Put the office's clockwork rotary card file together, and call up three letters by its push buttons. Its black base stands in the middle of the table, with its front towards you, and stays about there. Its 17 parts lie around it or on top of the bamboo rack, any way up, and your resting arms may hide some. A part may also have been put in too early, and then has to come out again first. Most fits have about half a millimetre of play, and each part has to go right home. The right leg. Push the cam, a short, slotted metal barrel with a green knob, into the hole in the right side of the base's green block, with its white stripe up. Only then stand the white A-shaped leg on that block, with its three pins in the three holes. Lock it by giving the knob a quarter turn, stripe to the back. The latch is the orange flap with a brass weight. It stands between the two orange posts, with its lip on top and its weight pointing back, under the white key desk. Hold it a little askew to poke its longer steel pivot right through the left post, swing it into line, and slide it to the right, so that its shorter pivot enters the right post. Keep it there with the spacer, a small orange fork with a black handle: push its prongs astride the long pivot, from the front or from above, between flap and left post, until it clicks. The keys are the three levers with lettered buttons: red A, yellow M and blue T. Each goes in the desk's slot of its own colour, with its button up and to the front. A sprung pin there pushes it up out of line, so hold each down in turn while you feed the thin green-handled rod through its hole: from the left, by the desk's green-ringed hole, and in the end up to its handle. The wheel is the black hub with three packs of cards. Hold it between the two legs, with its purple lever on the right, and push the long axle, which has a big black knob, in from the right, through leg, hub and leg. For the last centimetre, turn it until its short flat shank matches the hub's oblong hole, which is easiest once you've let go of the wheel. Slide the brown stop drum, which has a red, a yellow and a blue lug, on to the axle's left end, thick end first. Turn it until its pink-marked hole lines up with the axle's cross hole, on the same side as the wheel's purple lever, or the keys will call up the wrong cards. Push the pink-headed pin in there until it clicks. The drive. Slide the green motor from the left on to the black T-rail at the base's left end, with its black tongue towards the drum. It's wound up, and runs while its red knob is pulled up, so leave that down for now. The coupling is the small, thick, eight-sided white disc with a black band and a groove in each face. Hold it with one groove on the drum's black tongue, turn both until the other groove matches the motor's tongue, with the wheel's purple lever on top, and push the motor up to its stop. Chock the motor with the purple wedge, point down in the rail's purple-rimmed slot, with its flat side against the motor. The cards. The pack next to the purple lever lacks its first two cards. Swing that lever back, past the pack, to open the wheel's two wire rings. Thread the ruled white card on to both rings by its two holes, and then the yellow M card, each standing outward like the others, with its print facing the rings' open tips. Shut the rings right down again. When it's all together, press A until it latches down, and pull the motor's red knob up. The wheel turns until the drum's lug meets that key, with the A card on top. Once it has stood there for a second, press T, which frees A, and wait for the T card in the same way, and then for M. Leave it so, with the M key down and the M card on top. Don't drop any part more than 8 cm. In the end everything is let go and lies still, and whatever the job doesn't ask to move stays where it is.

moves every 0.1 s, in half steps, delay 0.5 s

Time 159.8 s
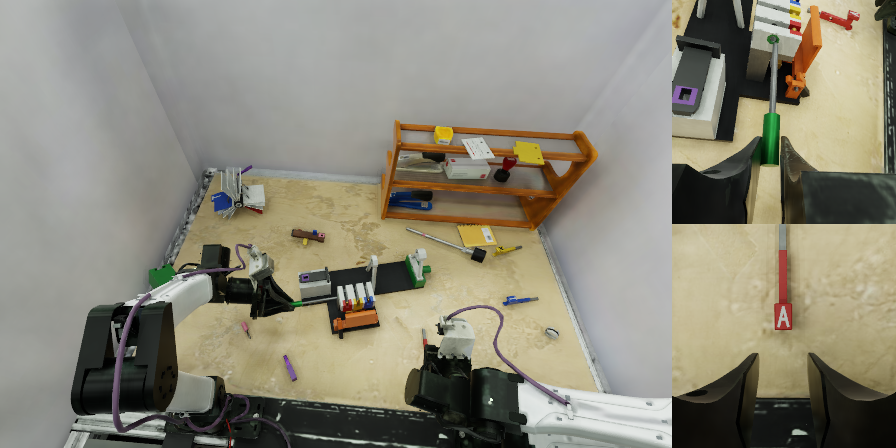C553 R555690297505576565600498494038 L475681332596526511518475405014

L507498508506500504490
L506500506504498504490
L508500501504500504490
L508502499504500504490
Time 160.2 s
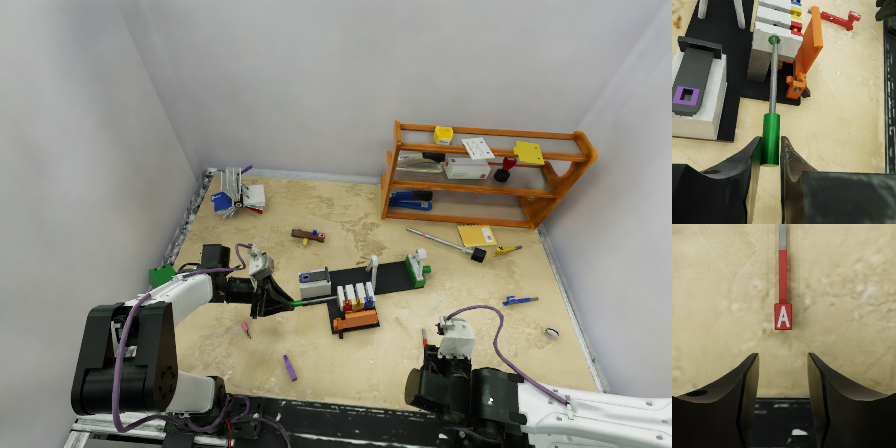C553 R555690297505576565600498494038 L475681332596526511518475405014

L504500500506500506490
L502500500506498504490
L500498500506498504490
L500498500506500504490
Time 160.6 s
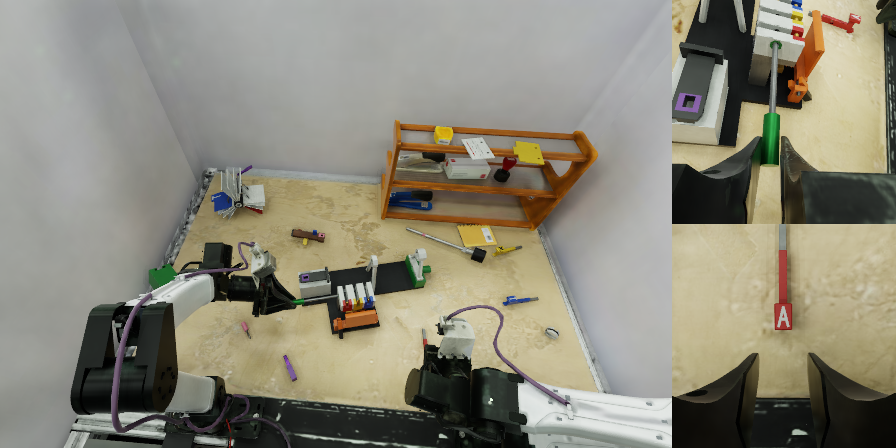C553 R555690297505576565600498494038 L477681333596525511517475405014

L500498500506500506490
L500498500506500504490
hold
hold
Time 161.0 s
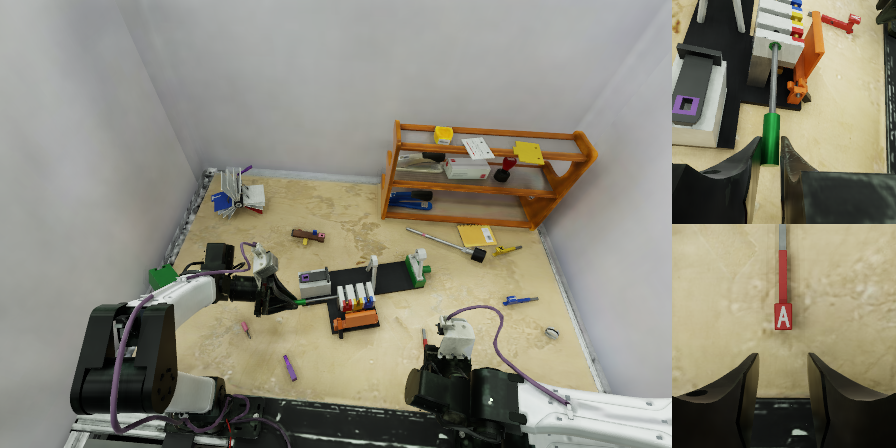C553 R555690297505576565600498494038 L477681333596525511517475405014

hold
hold
hold
R495504512516500503500
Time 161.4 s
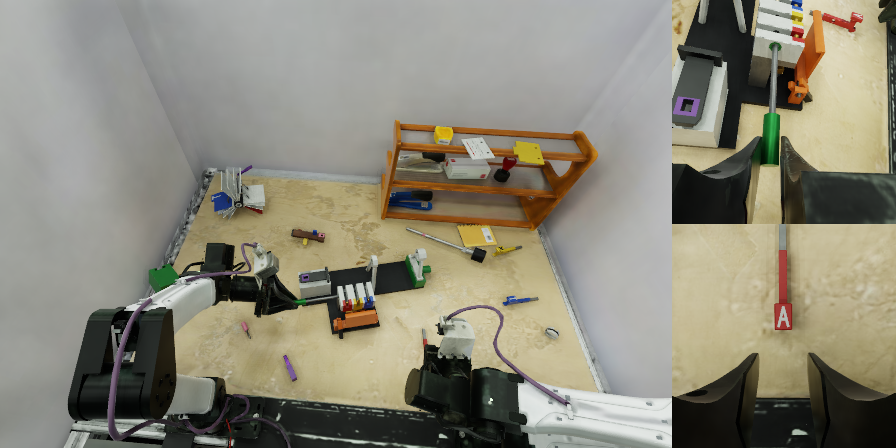C553 R555690297505576565600498494038 L477681333596527512518477404014

R492510527533502506500
R493522535544500505500
R493526537548500504500
R490514533541502507500
R488506529531502508500
R488504527523502506500
R494508523518500503500
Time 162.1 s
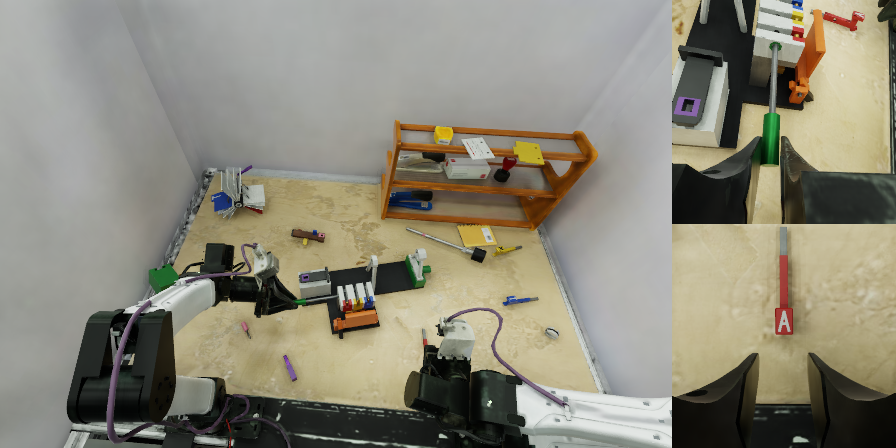C553 R555691298505572569600499494038 L477681333596527512518478404014

R502510520514500501500
R504508520512498499500
R506506522510500499500
R507502517508500497500
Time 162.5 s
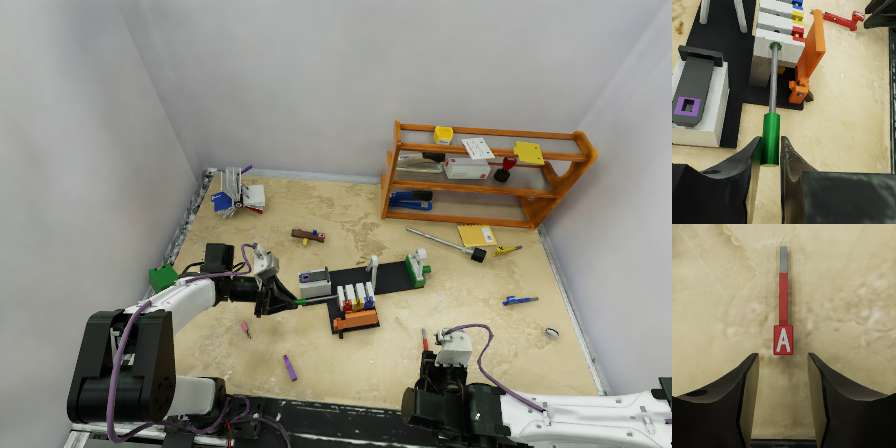C553 R555695301505561579600499495038 L477681333596527512518478404014

R507500514508502497500
R505496510506500498500
R507498508506500498500
R509498507506500498500
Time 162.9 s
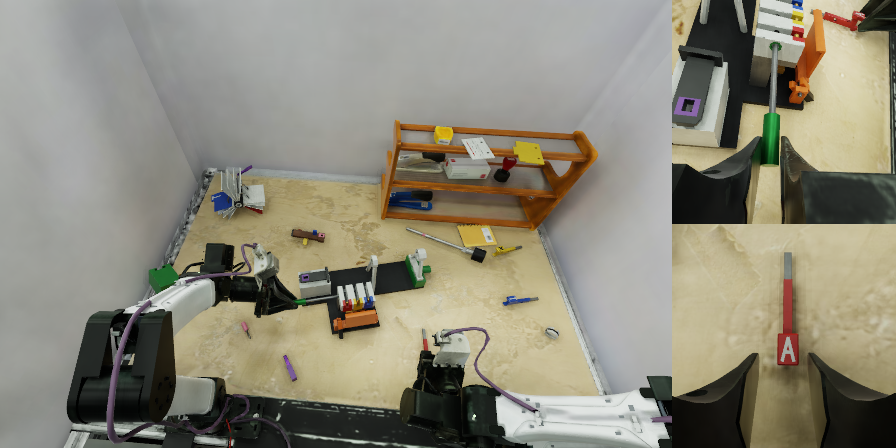C553 R554698303504558581600500495038 L477681333596527512518478404014

R506498506506500498500
R506498506506500498500
R504496506
R504496506
